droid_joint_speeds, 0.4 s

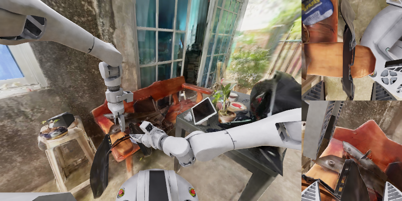R joints -17 -46 -110 -127 54 -12 -46, 278 113 96, 74 59 -33, 67 -64 37, 96. L joints -43 24 143 -87 -104 60 -19, 279 217 121, 6 5 -100, -76 -65 -8, 71. Base. Camera -240 23 548, 89 1 -45, 0 -100 -2

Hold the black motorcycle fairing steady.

done
